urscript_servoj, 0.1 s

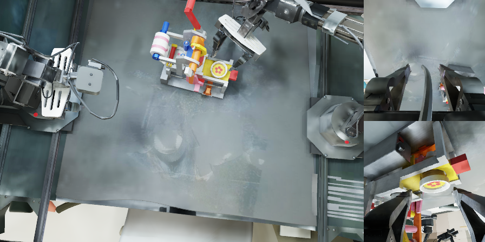R joints -37 12 11 33 68 81, 146 -73 123, -38 32 -87, -63 -77 0, 58. L joints -12 -39 30 3 86 -14, -30 282 247, 0 -22 -97, 100 1 0, 47. Camera -196 22 919, 19 1 -98, 9 -100 1
servoj([-0.6470, 0.2113, 0.1847, 0.5726, 1.1837, 1.4064]) # right
rq_move(7) # right
servoj([-0.2177, -0.6882, 0.5248, 0.0524, 1.5059, -0.2447]) # left
rq_move(52) # left

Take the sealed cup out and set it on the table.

servoj([-0.6347, 0.1819, 0.2156, 0.5812, 1.1583, 1.4093]) # right
rq_move(2) # right
rq_move(50) # left
